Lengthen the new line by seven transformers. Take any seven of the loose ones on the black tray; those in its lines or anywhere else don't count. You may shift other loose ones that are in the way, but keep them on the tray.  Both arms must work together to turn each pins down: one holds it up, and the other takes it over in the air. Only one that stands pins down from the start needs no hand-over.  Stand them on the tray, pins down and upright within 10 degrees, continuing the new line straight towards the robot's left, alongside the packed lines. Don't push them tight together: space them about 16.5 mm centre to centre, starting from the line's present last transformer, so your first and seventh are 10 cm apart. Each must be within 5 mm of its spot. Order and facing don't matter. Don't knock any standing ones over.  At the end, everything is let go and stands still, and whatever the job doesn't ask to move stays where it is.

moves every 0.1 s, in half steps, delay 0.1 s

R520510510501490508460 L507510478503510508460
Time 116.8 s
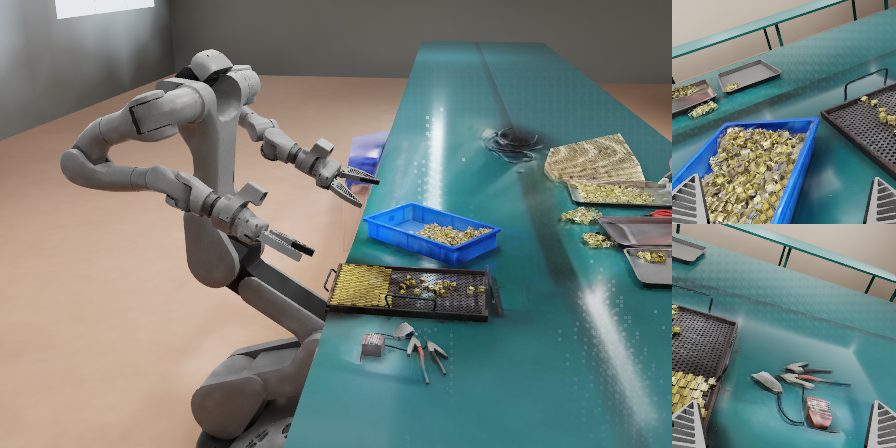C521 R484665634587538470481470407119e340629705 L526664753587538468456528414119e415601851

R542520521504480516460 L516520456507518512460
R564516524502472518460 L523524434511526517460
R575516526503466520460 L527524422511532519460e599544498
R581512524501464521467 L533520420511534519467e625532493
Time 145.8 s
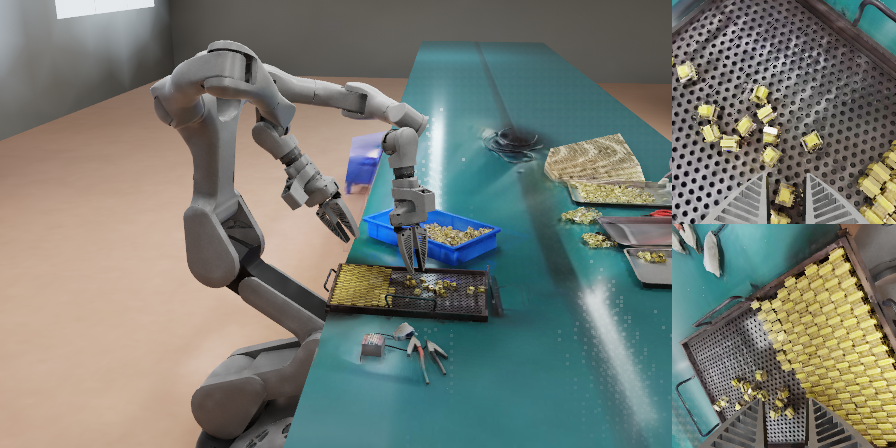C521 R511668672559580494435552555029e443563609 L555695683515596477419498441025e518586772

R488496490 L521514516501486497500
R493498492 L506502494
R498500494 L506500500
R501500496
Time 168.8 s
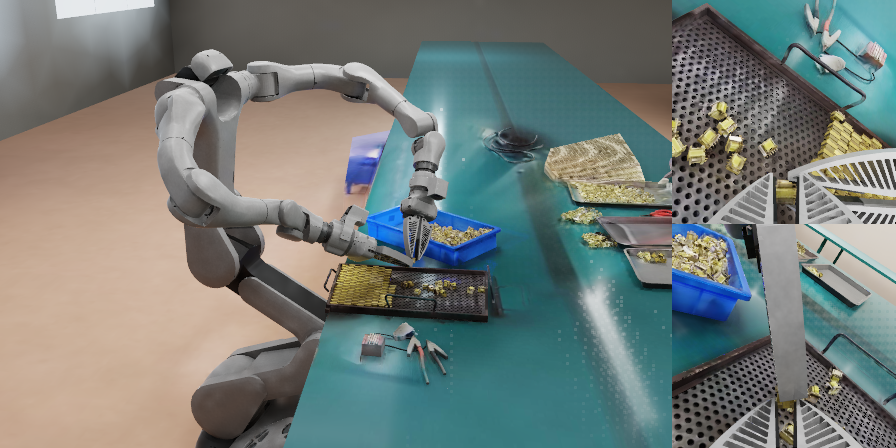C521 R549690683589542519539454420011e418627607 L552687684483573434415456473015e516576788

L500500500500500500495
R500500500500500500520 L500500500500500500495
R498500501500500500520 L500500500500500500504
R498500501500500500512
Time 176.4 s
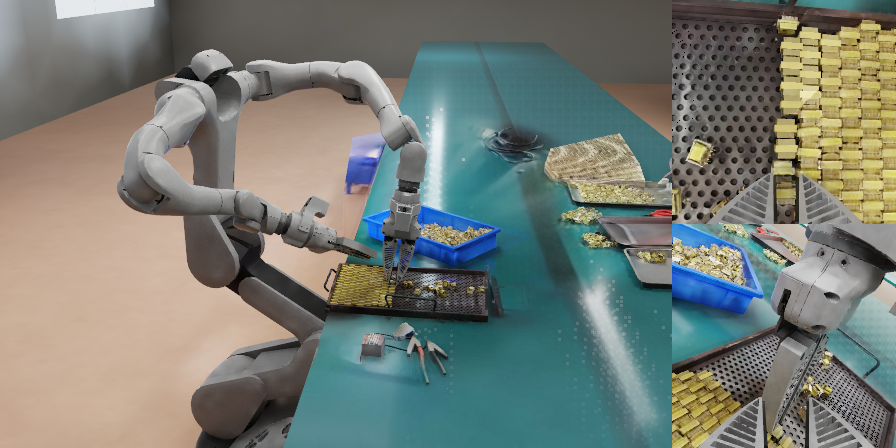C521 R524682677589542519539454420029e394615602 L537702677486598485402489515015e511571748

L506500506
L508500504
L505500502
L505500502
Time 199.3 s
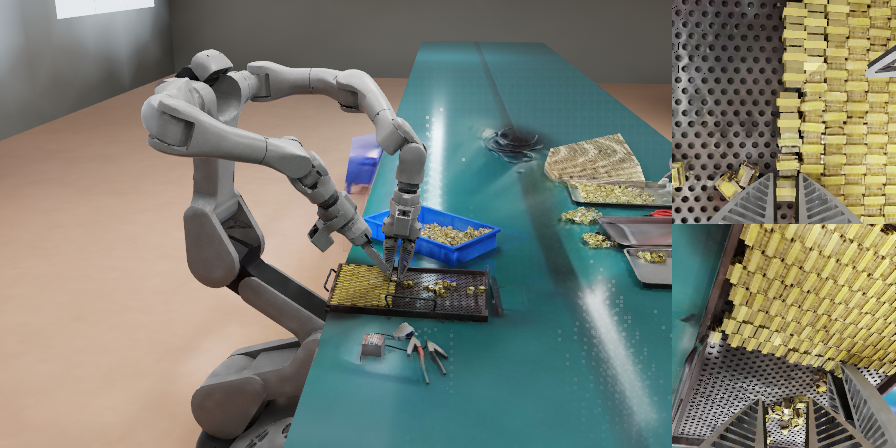C521 R531682659555579528470487595029e415589597 L539702683489599496402489514015e510576744

hold
hold
L497500499
L497500497
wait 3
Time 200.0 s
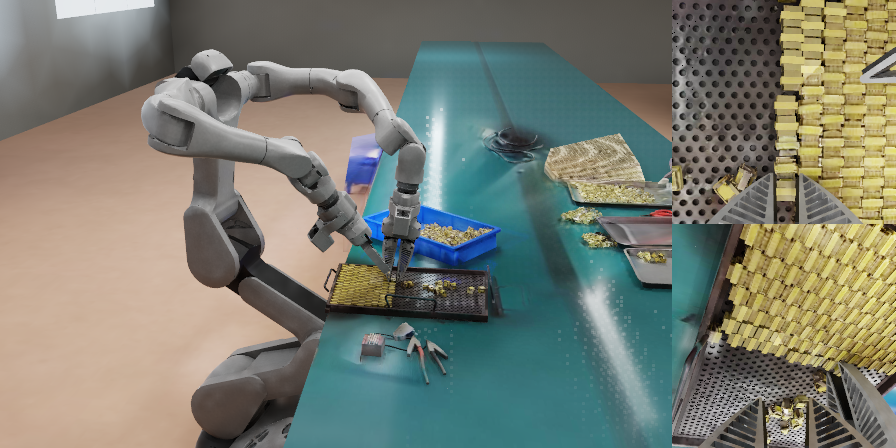C521 R531682659555578528470487595029e415589597 L538702682488599496402489514015e510576744

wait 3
L500500500500500500514
L500500500500500500509
L500500500500500500505
hold
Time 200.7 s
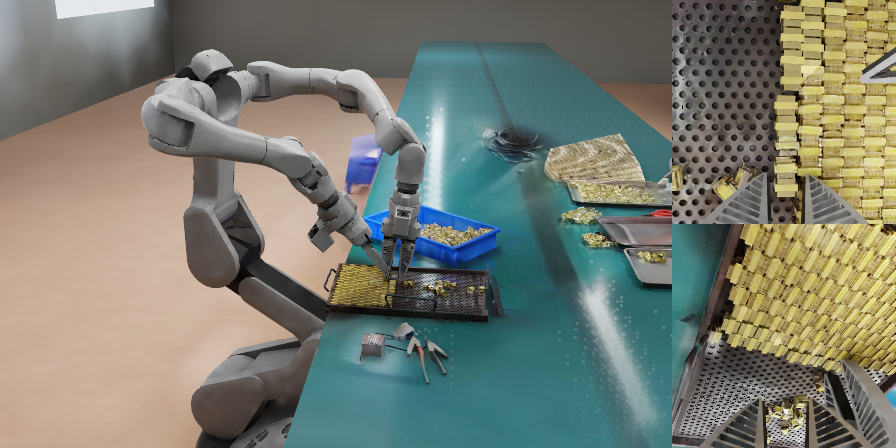C521 R531682659555579528470487595029e415589597 L538702682488599496402489514024e510576744

hold
hold
R503502503503512503491 L500494500
R506504506507524508491 L500488500
R512504515513536512500 L501476504498500501500
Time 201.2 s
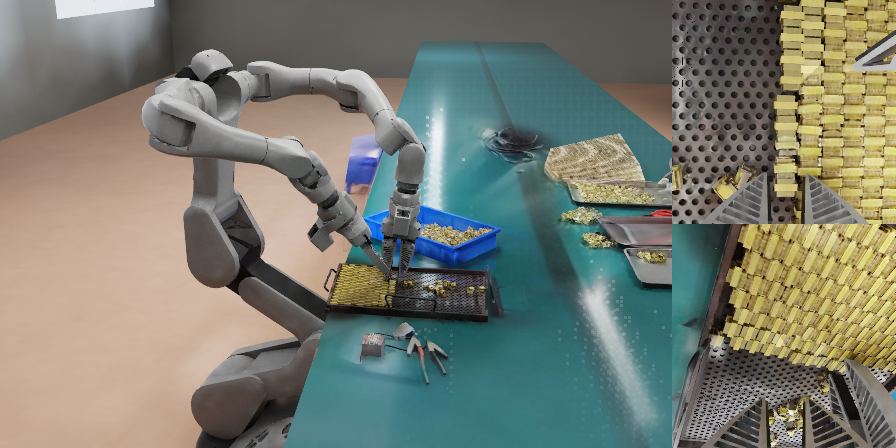C521 R531683659555580525479484596019e417589597 L538701682488599496402489514024e511575747

R514506516514544514500 L503466508496498501500
R516510515515554518500 L513454536475488502500
R516510520518560521500 L522446562456478503500
R516512522520564525500 L532454595448470504500e518512774
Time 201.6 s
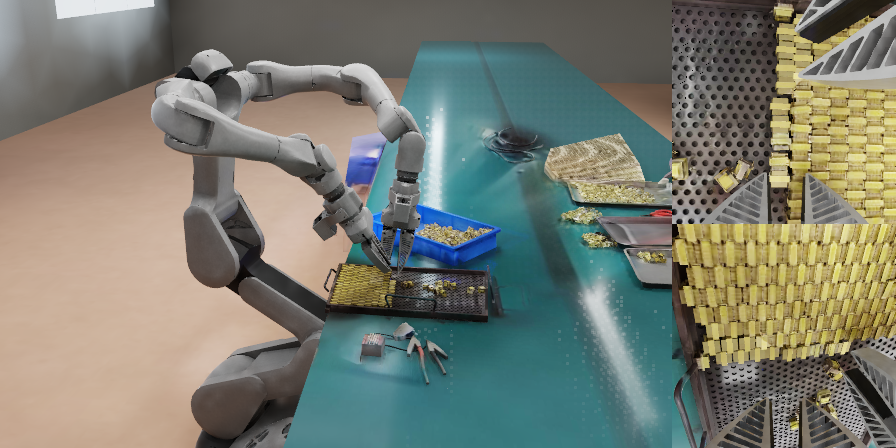C521 R533684661553584515513474596019e424590598 L538694684487598484401489511024e514572759

R512510515512538515500 L522476573465478502500e494518689
R514512514512542515500e545522520 L522478579459474504500e462530684
R514514516519566523500e567530531 L514476563459478504500
R514524521523576528500 L518484562467480503500
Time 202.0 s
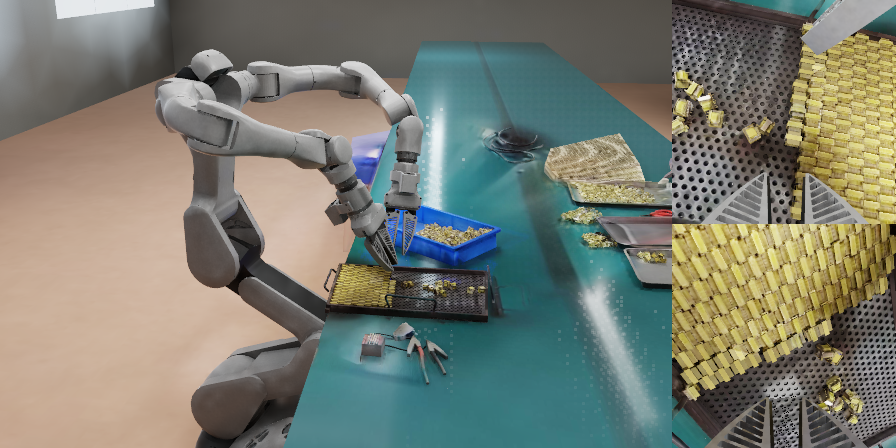C521 R536685664545589507551468580019e436592603 L543688698490589455401488499024e513575798

R514526522523578530500 L509490531484490502500
R519522523523580530500 L502498512494496502500
R517522524522578530500 L497498499
R514522522521576529500 L497498497
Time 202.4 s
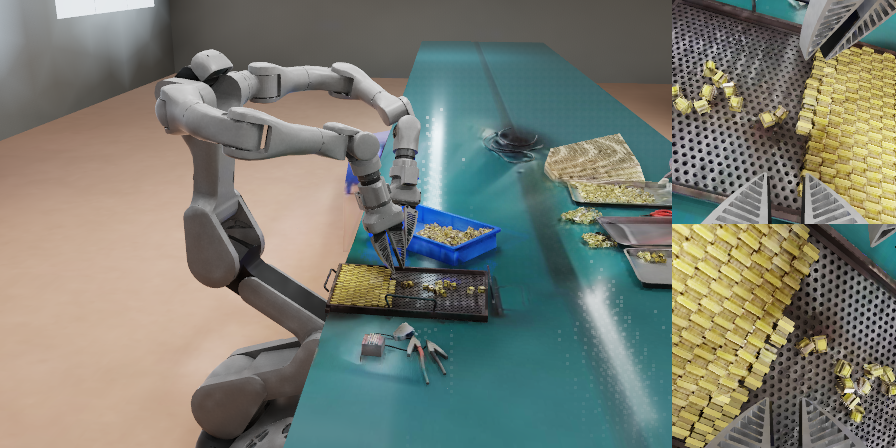C521 R540688669525597502593475526019e453598615 L544686704492583445401486493024e507578812

R514520522520572527500
R512520521520570527500
R509518520520564525500e544510563
R507518519517558524500e538504559
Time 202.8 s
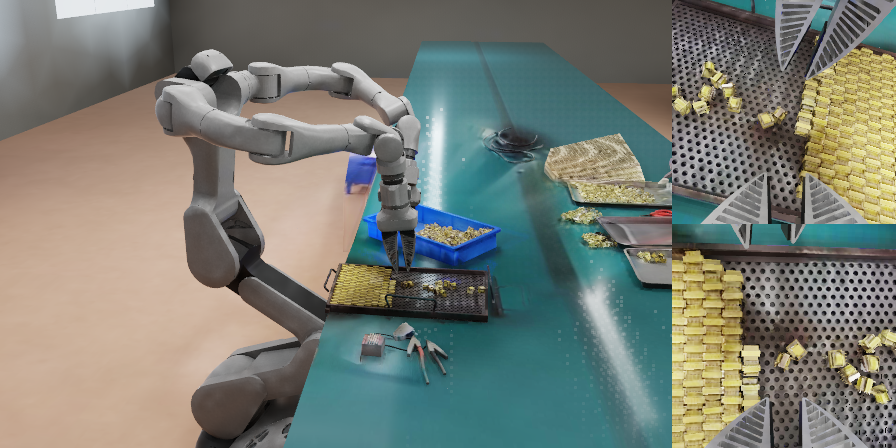C521 R542691673509599509597494475019e464603627 L544686704492583445401486493024e507578812

R517510511511548517500
R516510514509542514500
R503520514508528510500
R498526511505516507500
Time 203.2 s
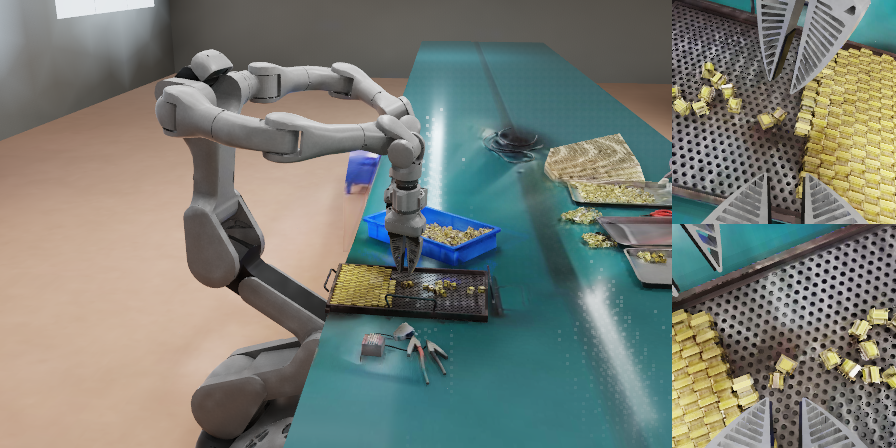C521 R545693675503599514587504450019e469604636 L544686704492583445401486493024e507578812

R496526508504508505500e506498511
R496524508e504492505
R508508497
R506500498
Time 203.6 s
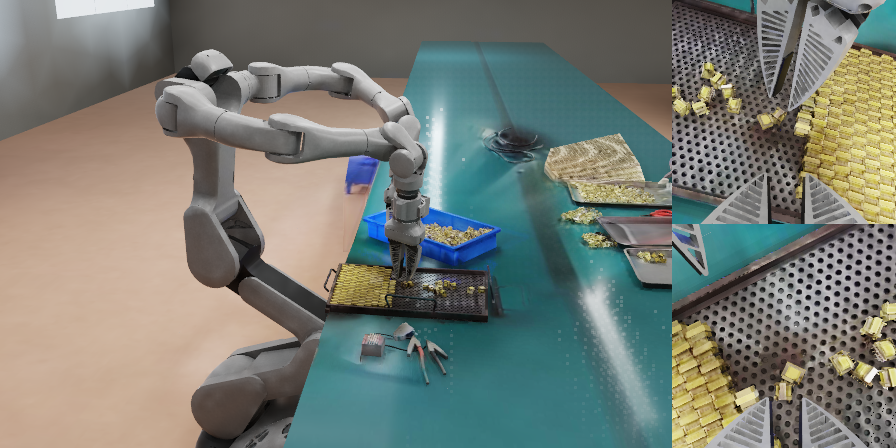C521 R545698677501599516584508446019e470605638 L544686703492583445401486493024e507578812

hold
hold
hold
R497500497
R495500498
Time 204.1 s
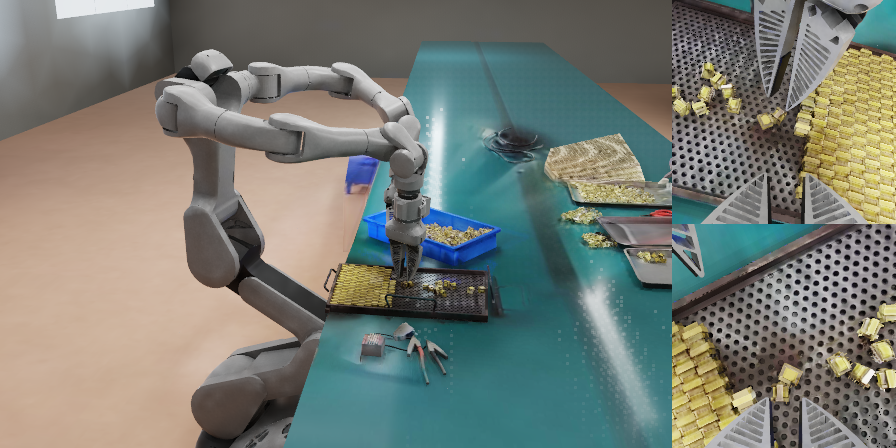C521 R545698677501599516584508446019e470605639 L544686703492583445401486493024e507578812

R495504498
R495508498
R494514500
R492520503e500500500
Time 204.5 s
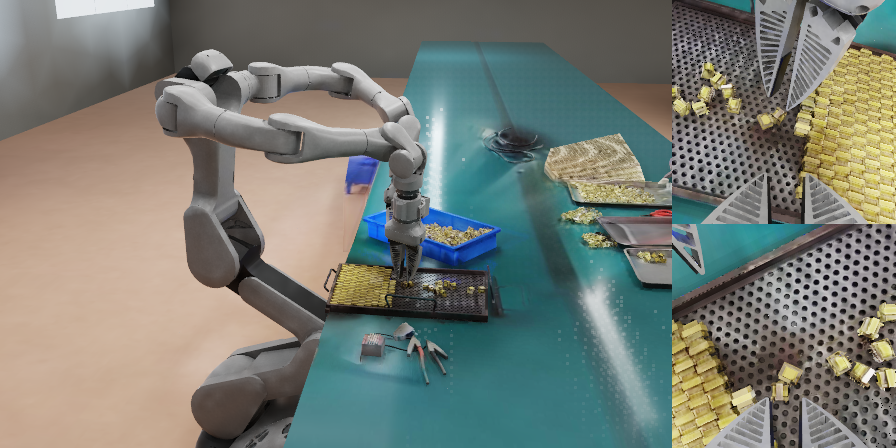C521 R545699676502599516584507446019e470605638 L544686703492583445401486493024e507578812

R495522504e501498502
R504516501
R503510501
R498512501
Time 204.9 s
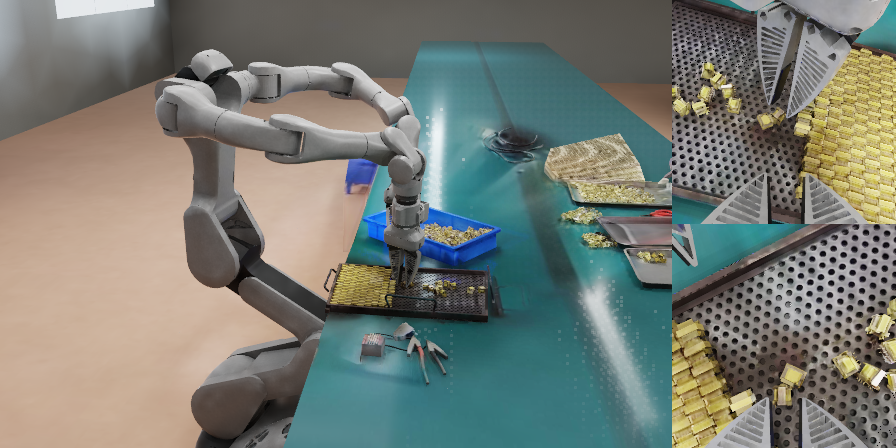C521 R545702677502599516584507446019e470606638 L544686703492583445401486493024e507578812

R496512501
R496512501
R496510501
R496508501
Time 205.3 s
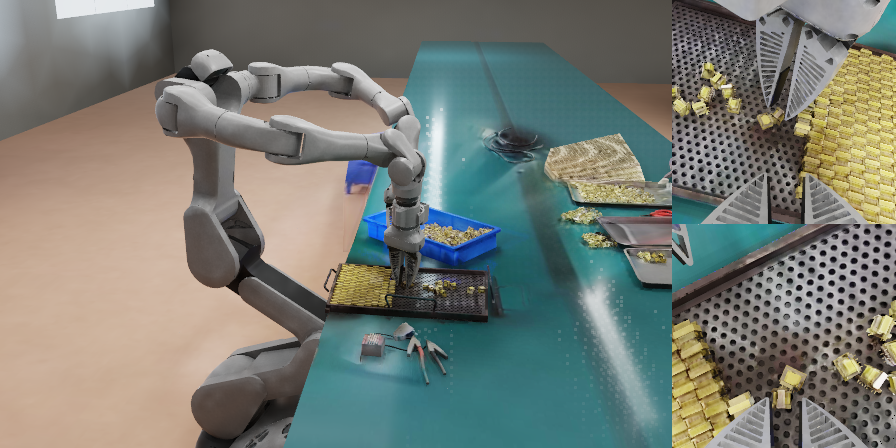C521 R545703677502599516584507446019e470606639 L544686703492583445401486493024e507578812

R497506499
R497504499
R497502499498498501488
R498502501498498501488
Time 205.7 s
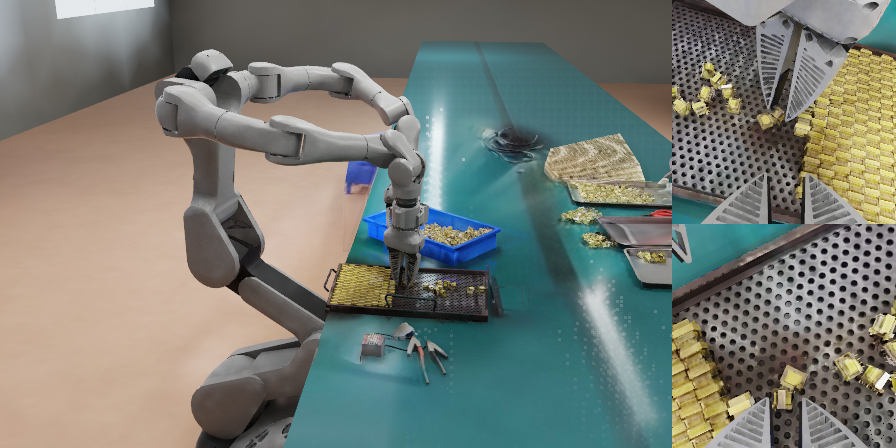C521 R544704677501599516584507446011e470606639 L544686703492583445401486493024e507578812

hold
hold
R501490497
R501480497500500500505 L502500499
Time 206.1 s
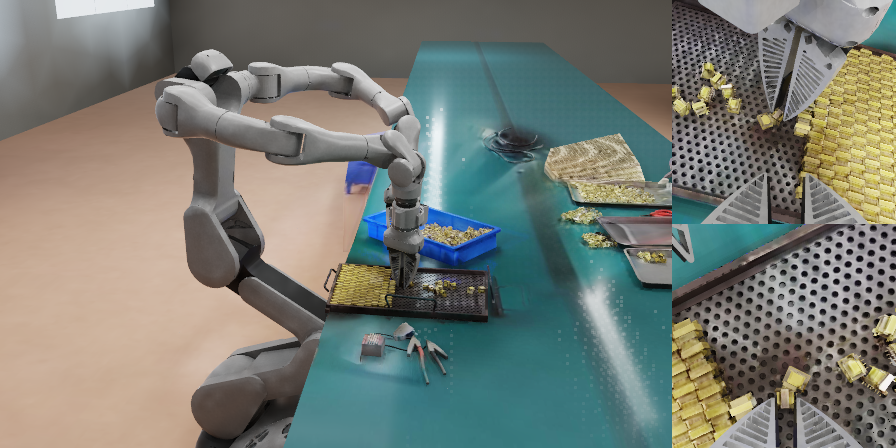C521 R544704678501599515584508446011e468607637 L544686703492583445401486493024e508578811

R504464499506502481500 L512492481492490520500
R504454501511504464500 L522484460484480538500
R495464493516508450500 L534484447479474548500
R488480491521510439500e341586377 L534484441477472555500
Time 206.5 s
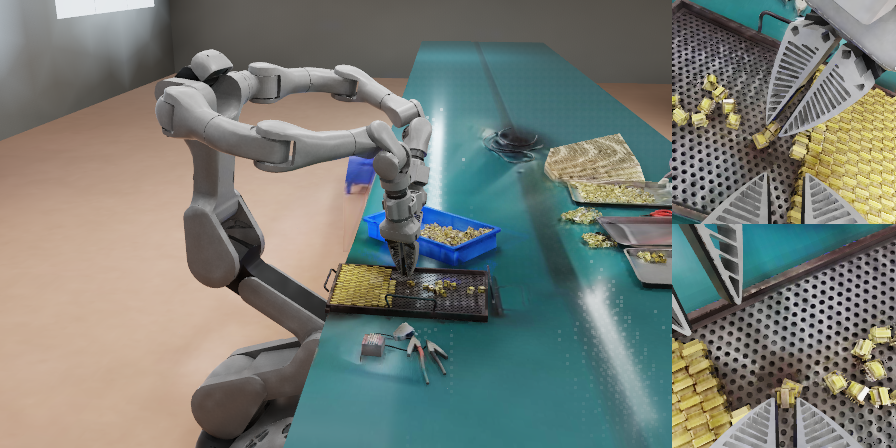C521 R547695680520596521584494446011e460609627 L547683698483576437406467486024e510580807

R479496488522510432500e302594393 L529492456485478541500
R481494494526510429500 L516502473492486526500
R476502498523508439500 L501508480496494512500e505524479
R478502497520506448500 L496516484
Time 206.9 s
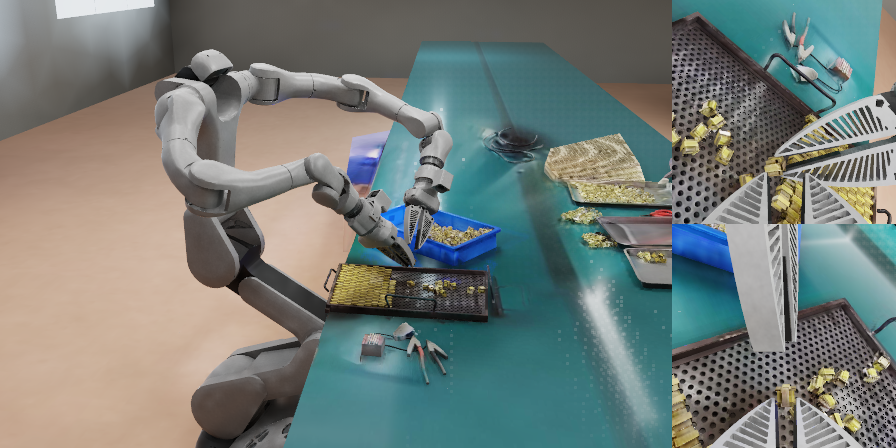C521 R548689680569565533567461437011e424625608 L552679688475562425421443480024e515586795

R485504499512504468500 L490528489
R484512502506502487500 L493528488
R494504502 L497516491
R497502499 L500508494
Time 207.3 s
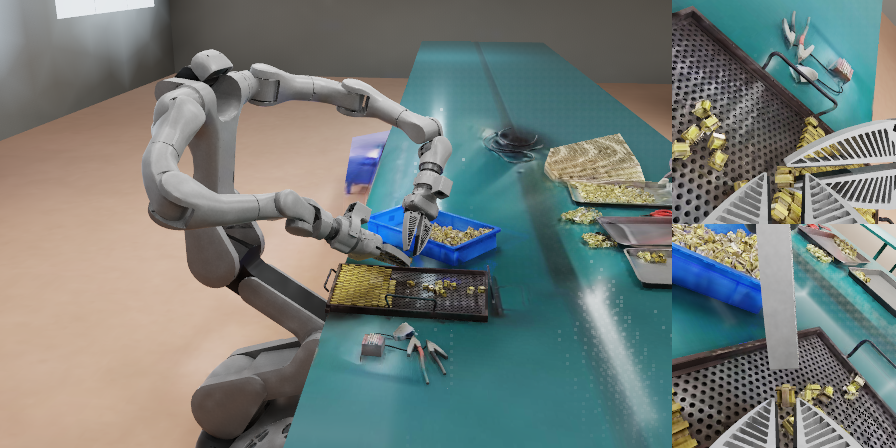C521 R547689681578551535559455433011e409629607 L550684686474562426421442479024e515588794

L501504497
hold
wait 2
L499504496500496500500
L494506494499490503500
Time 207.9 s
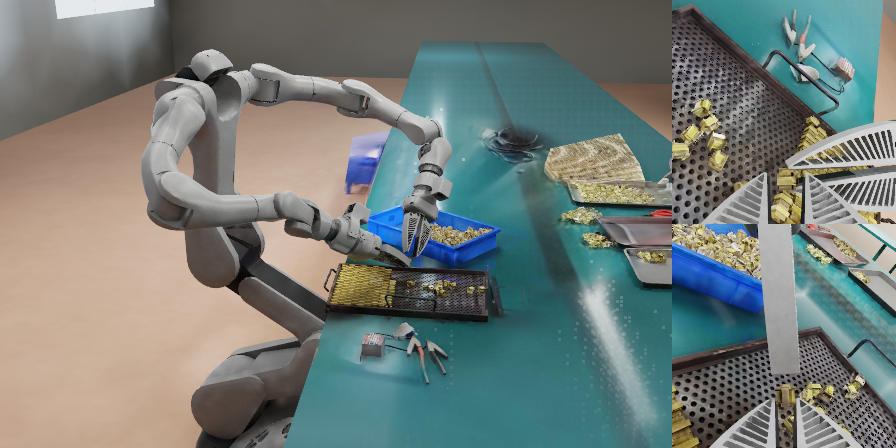C521 R547689680579551535559455433011e408629607 L550684686475562426421443479024e515589793

L489510493499492504500
L489516493
L492514490
L494512489
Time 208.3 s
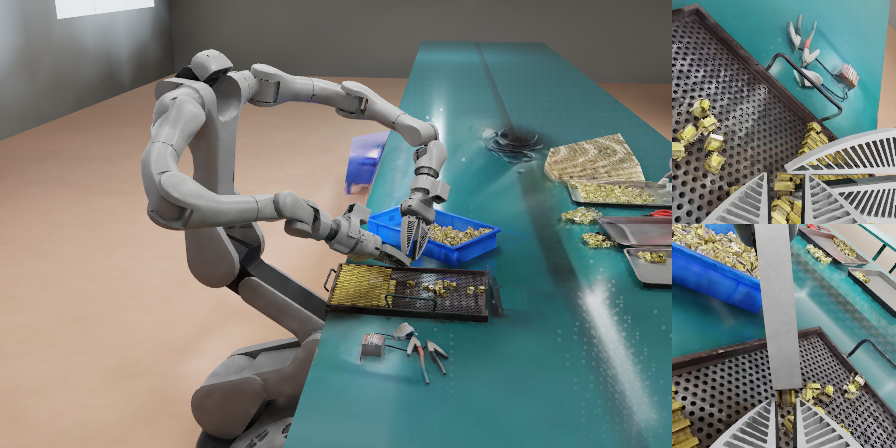C521 R547689680579551535559455433011e408629607 L549686684477562425423441476024e515590795

L498506494
hold
hold
hold
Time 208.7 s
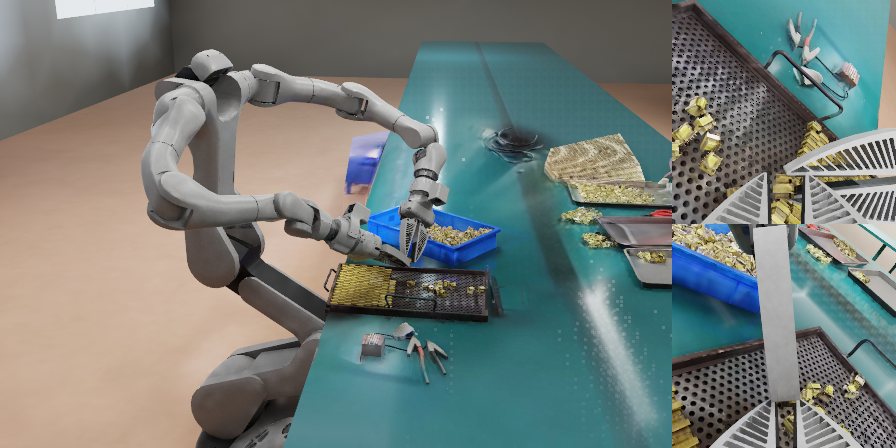C521 R547690680579551535559455433011e408629607 L548687683477562425423441476024e515591794

L501500502500498500486
L501500502500498500486
L498500501500500500495
L498500501500500500495
R499502498500500500520 L498500501500500500495
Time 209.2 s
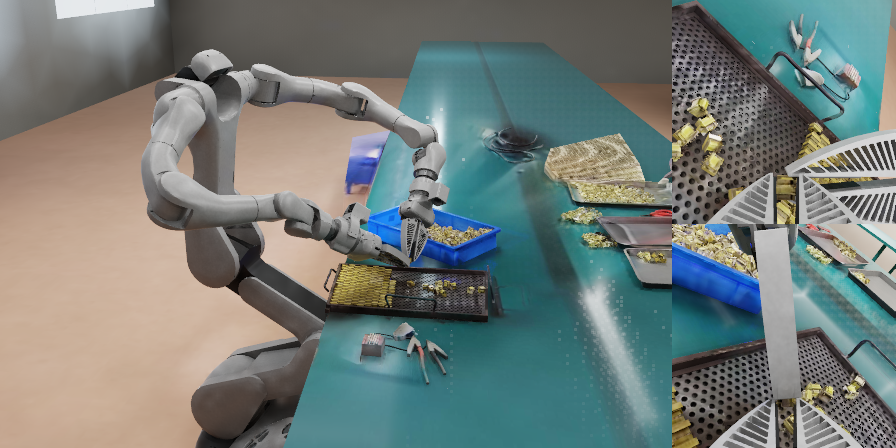C521 R547689680579551535559455433011e408629607 L548687683477562425423441475015e515591795

R499502498500500500520 L498500501500500500504
R500500500501500502512
hold
hold
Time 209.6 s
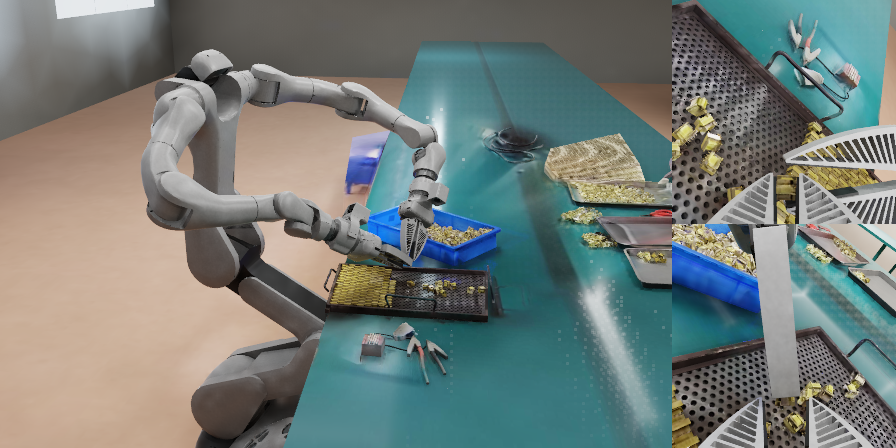C521 R546690680578551535559455433029e408629607 L548687683477562425423441475015e515591795

hold
hold
R495496498 L501500502
R492492495 L501498504
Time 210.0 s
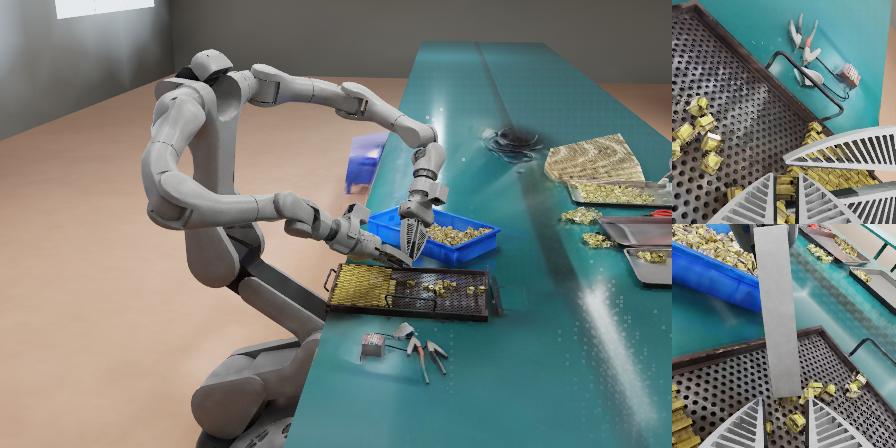C521 R546690680578552535560456433029e408628606 L548687683477562425423441475015e515591795

R482486492 L503494508502502499500
R476482487 L503490514503504497500
R461490467503502514500 L500502517517516488500
R449500453504504528500 L493512517529528479500
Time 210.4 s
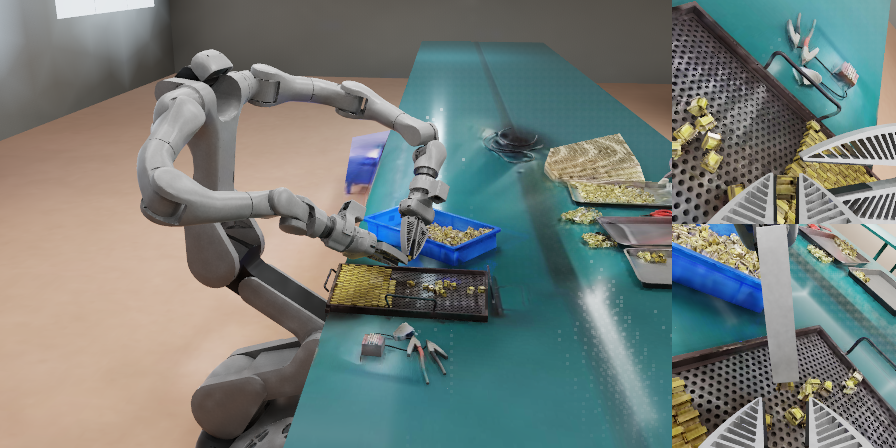C521 R542688678577553536560458433029e405625605 L548686685476564427421443476015e515589794

R448510432503506539500 L489510506539542471500
R449516423504508547500 L488514502545548467500
R460514425503508544500 L488510496548552463500
R471508436502506535500e525494499 L486510497550554461500
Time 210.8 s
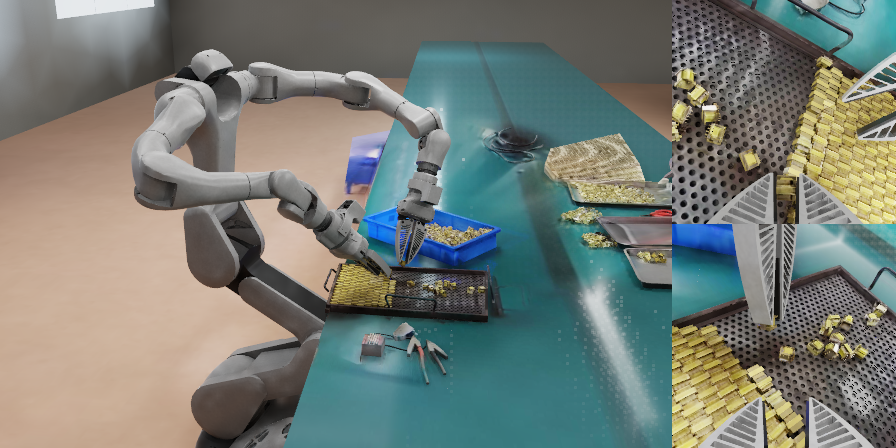C521 R530691667559572536567481429029e405617601 L545692688473586457407465488015e517580778

R488500466502502516500e514506503 L487508494543548465500e484464385
R488512496503502508500 L487510494539542471500e475478396
R494510500 L489520498526526482500
L496520495511514490500
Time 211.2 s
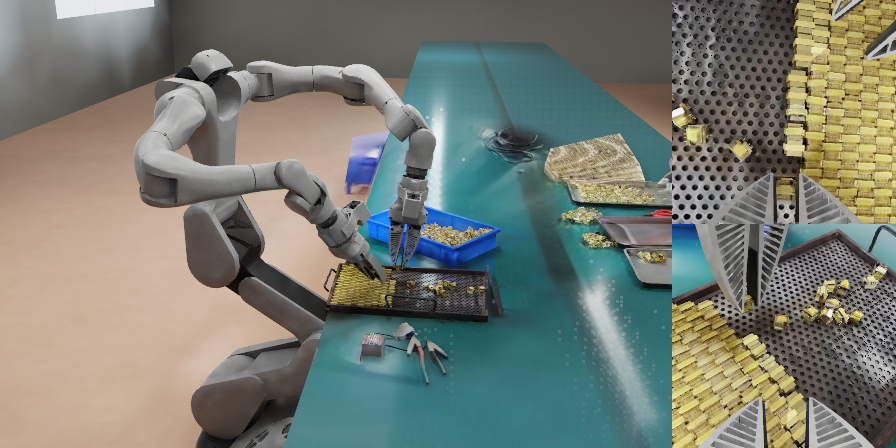C521 R527692661551578536568489427029e408617601 L541695688485598490402486511015e515573757

L504522501504504494500
L504524501
L503522501
L500518500
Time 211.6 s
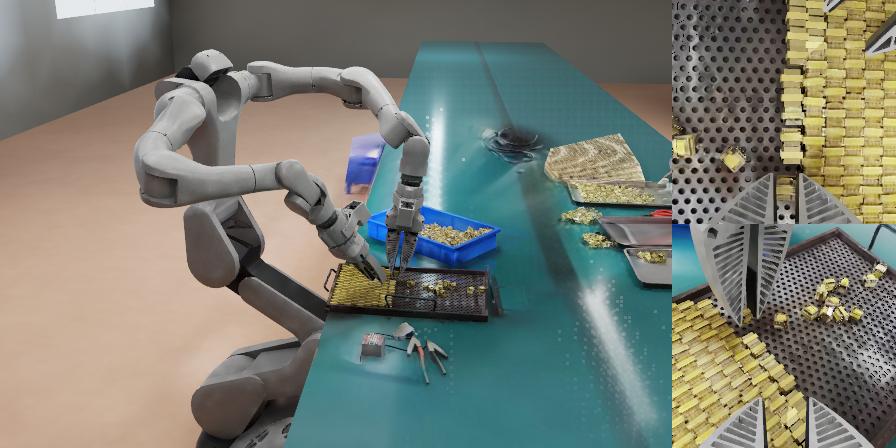C521 R527692661551578536568489427029e408617601 L540699688487599494402488514015e514575753

L497512497
L494508496
L492504496
L492502496
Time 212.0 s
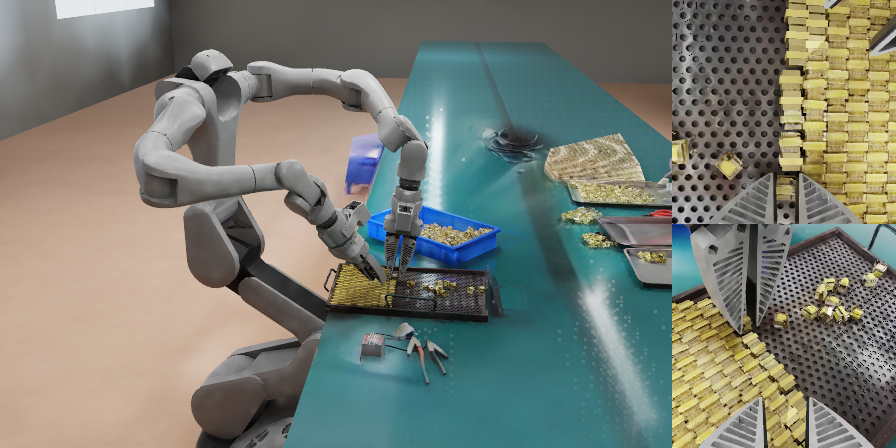C521 R527692661551578536568489427029e408617601 L540702687488599494402489514015e514576752

Re499512504 L496500499e497492491
Re499512504 L498500501e497492491
R491512505 L504496499
hold
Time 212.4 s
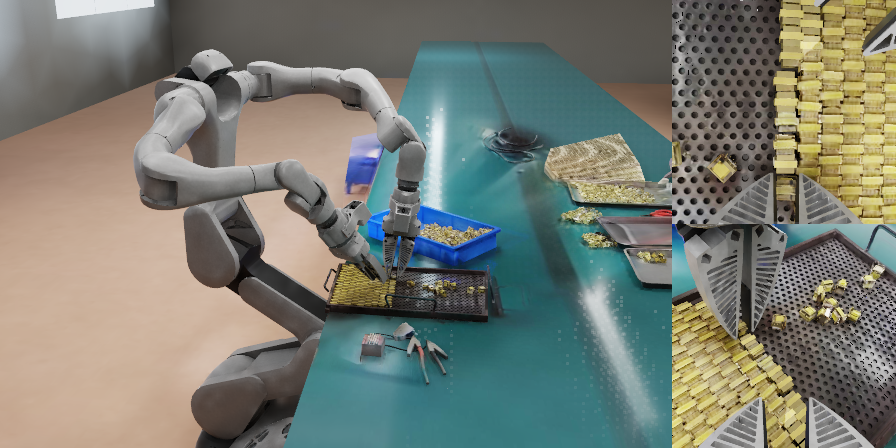C521 R527692661551578536567489427029e408618601 L539702687488599494402489514015e513575751

R502496499
hold
hold
hold
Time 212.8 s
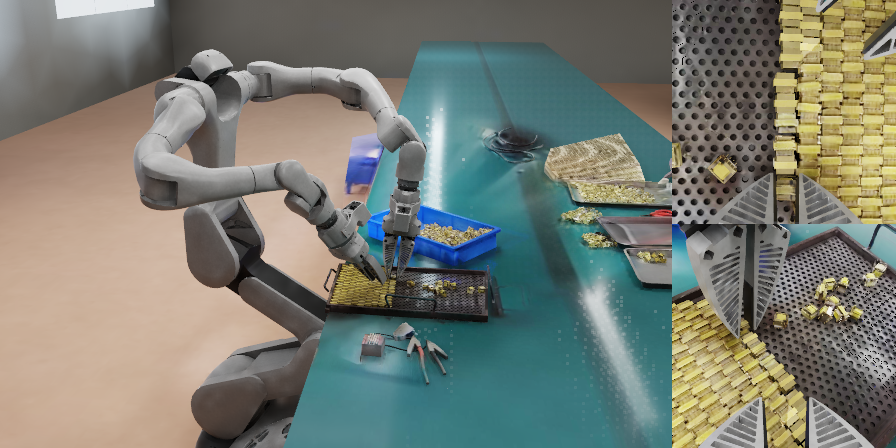C521 R527692661551578536567489427029e408618601 L539702687488599494402489514015e513575751

hold
hold
L502500499
L501502497
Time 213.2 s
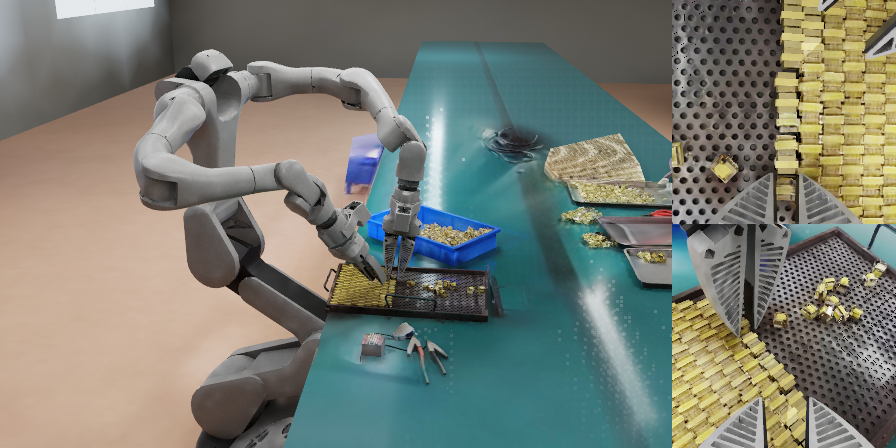C521 R527692661551578536567489427029e408618602 L539702687488599494402489514015e513575751

hold
hold
hold
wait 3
L500500500500500500514
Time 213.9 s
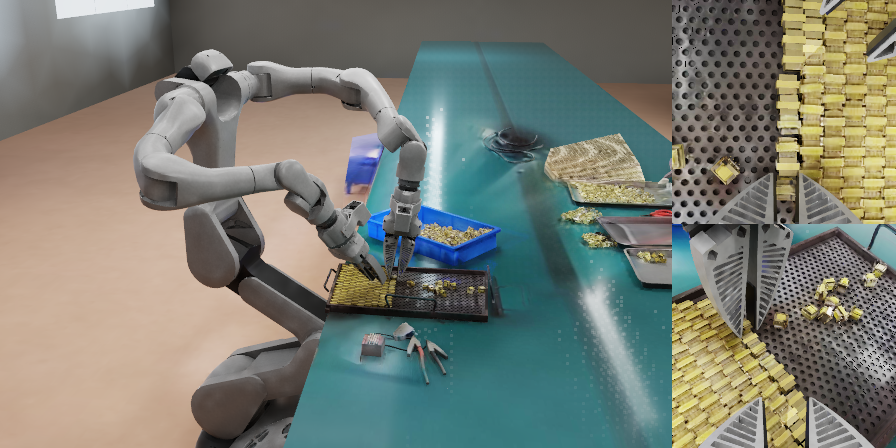C521 R527692661551578536567489427029e408618602 L539702686488599494402489514015e513575751

L500500500500500500509
L500500500500500500505
hold
hold
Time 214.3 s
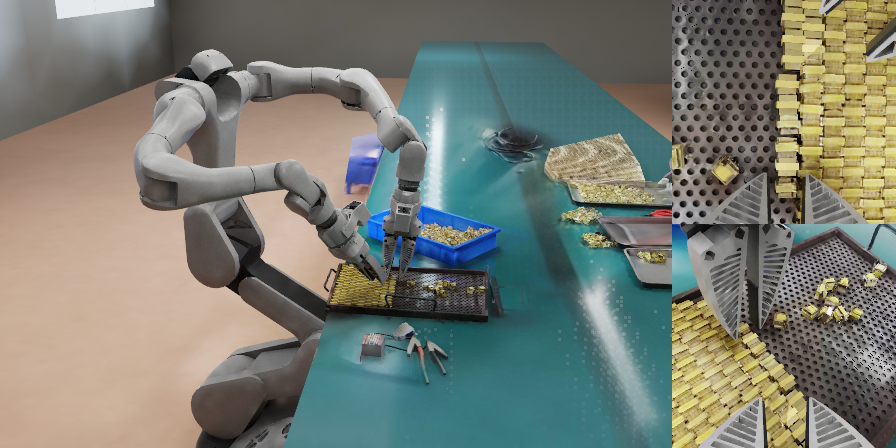C521 R527692661551578536567489427029e408618602 L539702686488599494402489514024e513575751

hold
L502494499
L502488499
L503474503
L505464507496500499500
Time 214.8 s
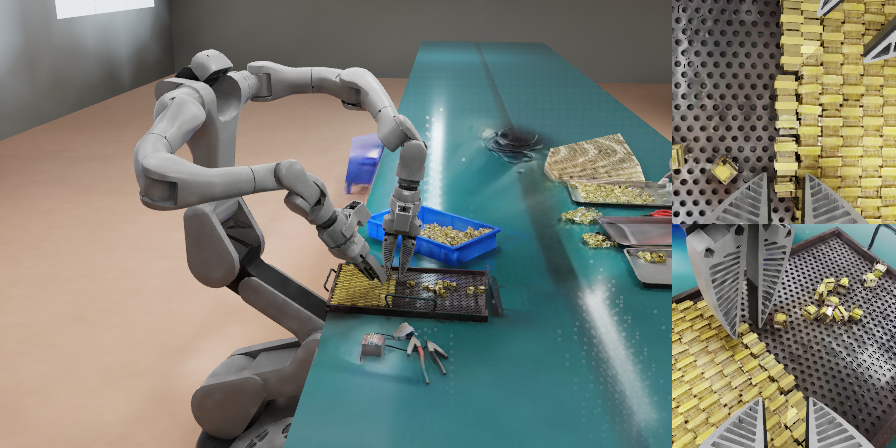C521 R527692661551578536567489427029e411619603 L539700686488599494402489515024e514574756

R522502520492506513500 L510452533476496498500
R542504540485514529500 L514446557458492496500
R564486566483516536500e722524592 L520452578452490496500
R572480576480516539500 L518460579453490498500
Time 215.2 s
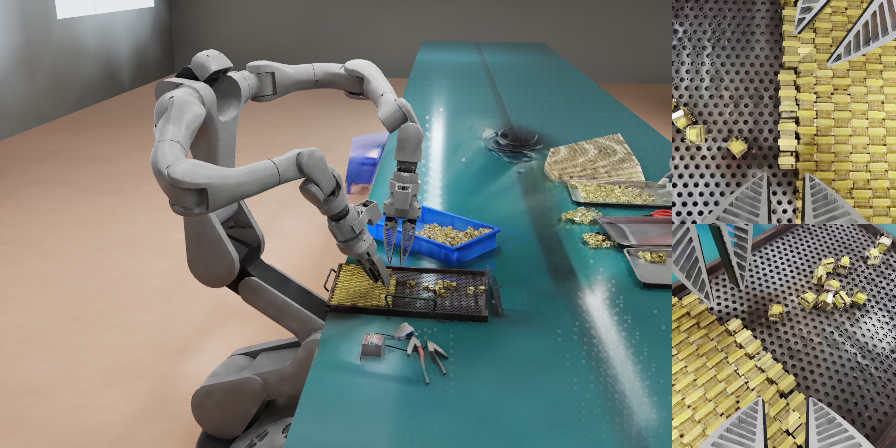C521 R531695664541587526562494422029e427621608 L541692693491596475401494515024e516571777

R567478574481512535500 L513470565457490498500
R585460546478516527500e670360607 L516474556463492498500
R584458533481512518500e625386610 L509482543472494499500
R571474532486510514500 L506486534478494499500
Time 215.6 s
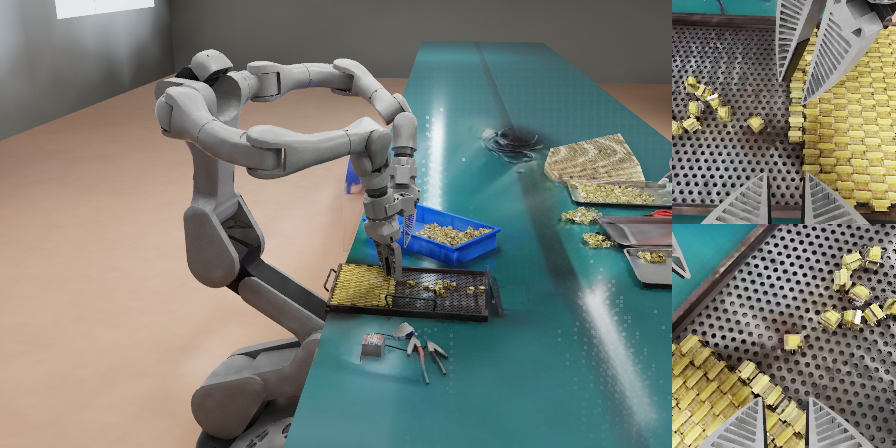C521 R539695676517598512555500416029e462608627 L544685704494585448401500511024e508575810

R537502525493506509500 L502494518489496500500
R519514512 L501500508
R509522501e503484503
R504524501e503480497
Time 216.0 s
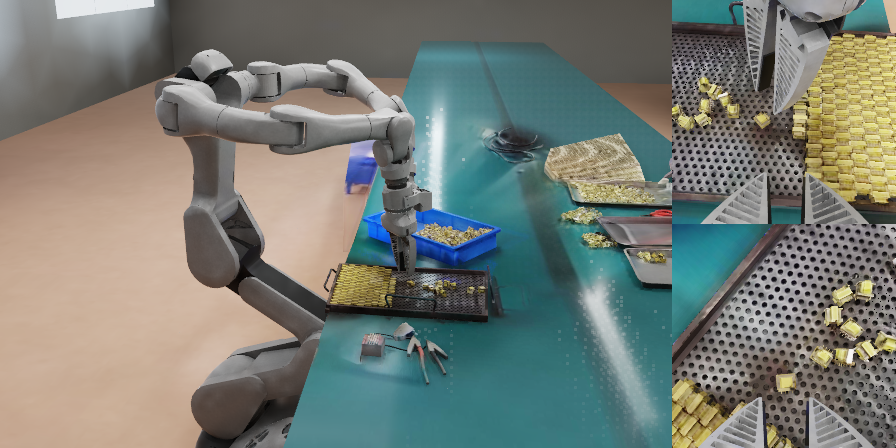C521 R545697680512599506552499415029e472600641 L545684707495582443400500509024e503576818

R515502501
R511502500
R506504498
R505502496e501486497
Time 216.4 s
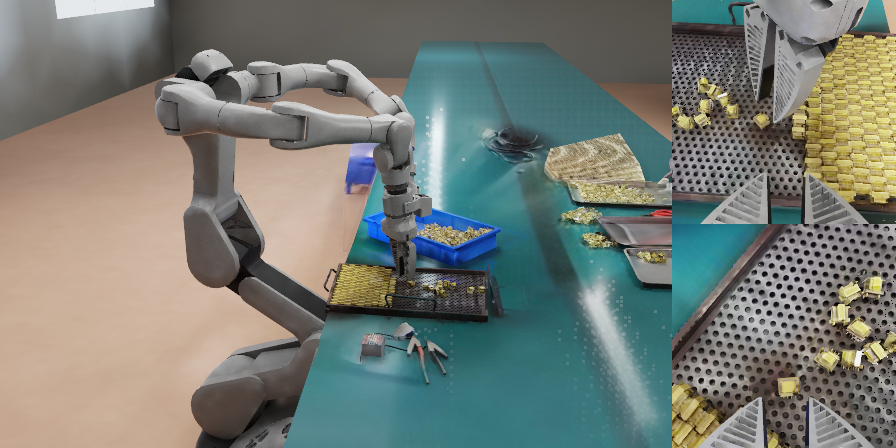C521 R546699681512599507552499415029e472599641 L544684707495582443400500509024e503576818

R502502495e501486497
R508492499
R506496498
R505498496
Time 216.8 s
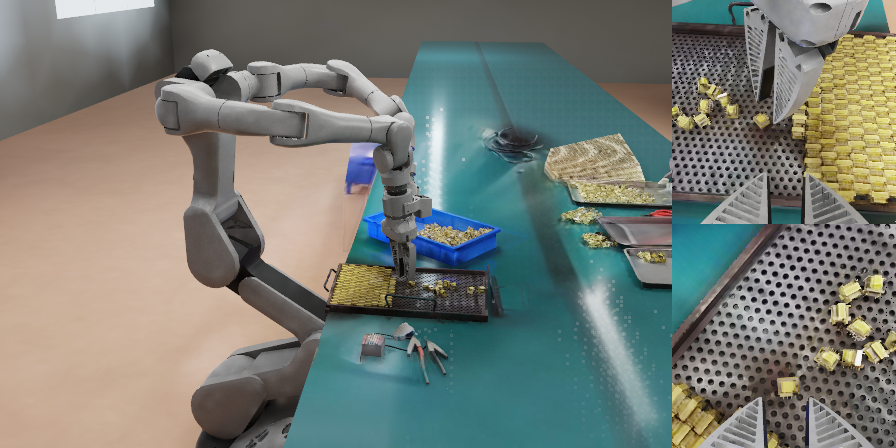C521 R546699681512599507552499415029e473597641 L544684707495582443400500509024e503576818

R505498496
hold
hold
hold
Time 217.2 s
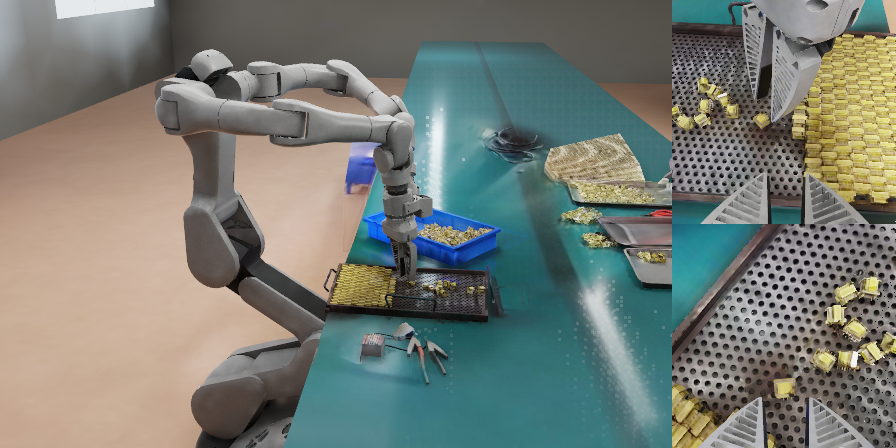C521 R547699680513599506552499415029e473597641 L544684707495582443400500509024e503576818

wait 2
R500498500500494500500
R500496500500490500500
R503502501498488501500
R504510501498488501500e504476505
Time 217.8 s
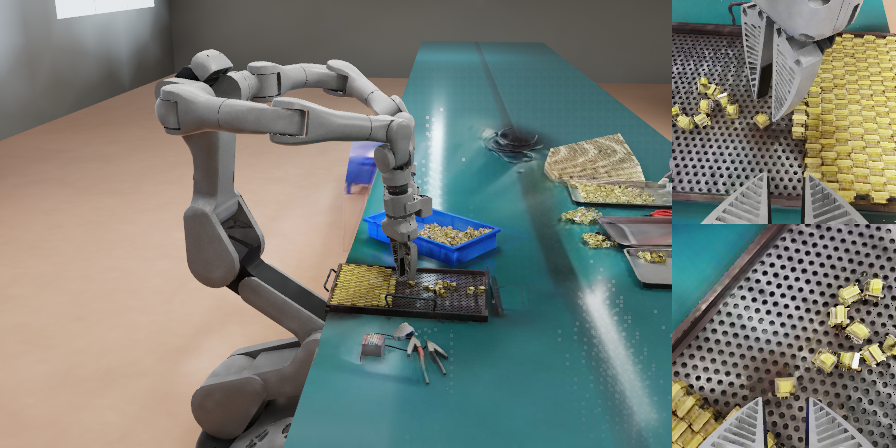C521 R547699680511599507556499417029e473596641 L544684707495582443400500509024e503576818

R506518504499492498500e503480503
R513514508
R506518504
R501520502
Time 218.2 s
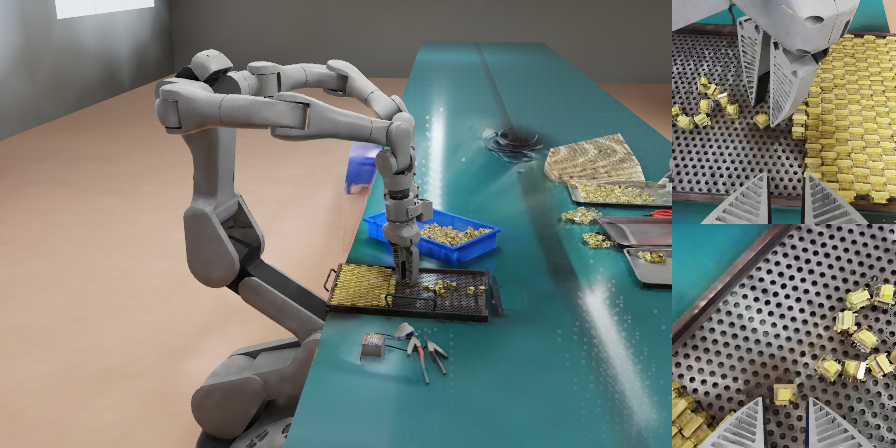C521 R548702681512599507559499419029e473594641 L544684707495582443400500509024e503576818

R498516501
R498512501
R497510499e503490503
R497508499e503490503
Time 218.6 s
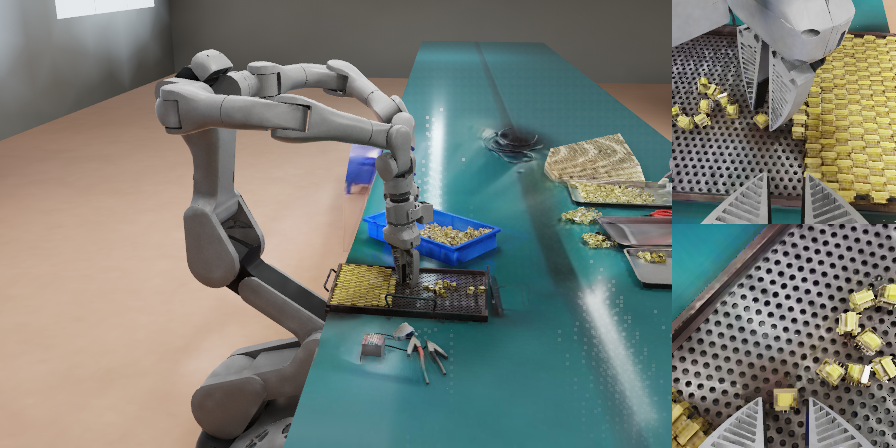C521 R547705680512599507559499419029e473595642 L544684707495582443400500509024e503576818

R505496502
hold
R503498501500500500480
R503498501500500500480
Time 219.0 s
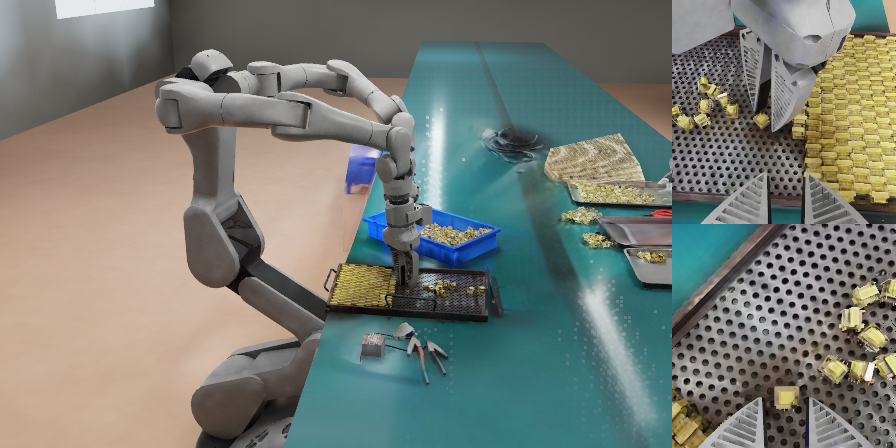C521 R547705681512599507559499419016e473594642 L544684707495582443400500509024e503576818

R502500499500500500493
hold
hold
hold
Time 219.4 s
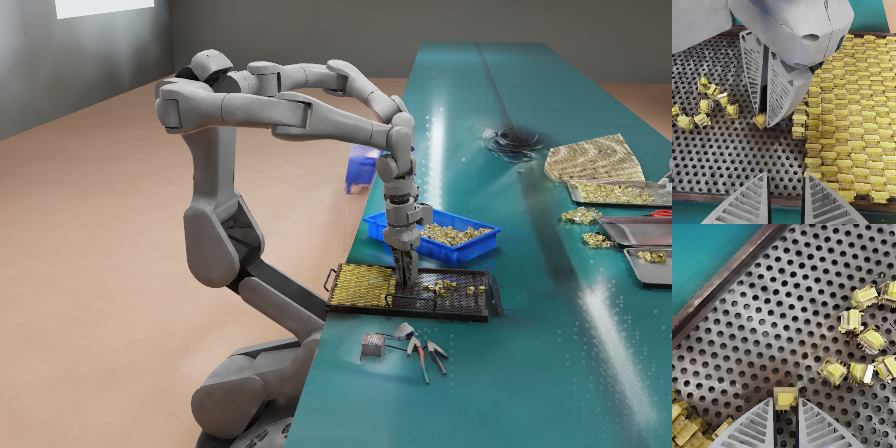C521 R548705681512599507559499419014e474593642 L544684707495582443400500509024e503576818

R500500500500500500505
hold
R498488501
R498476501
R499460503509488490500
R500450506520478480500e454456402
